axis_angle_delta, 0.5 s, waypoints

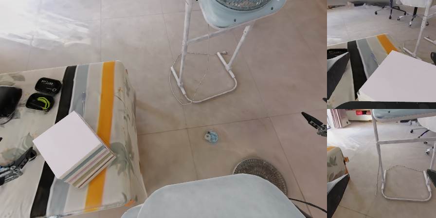R 292 -457 278, 89 37 -27, 37 -93 -3, 101. L 298 447 278, 88 -39 -26, -40 -92 1, 101. Camera 105 47 788, 42 -6 -90, -14 -99 0

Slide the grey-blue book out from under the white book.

right position: 2.8 3.5 -1.0; gripper: 5.3
left gripper: 3.1
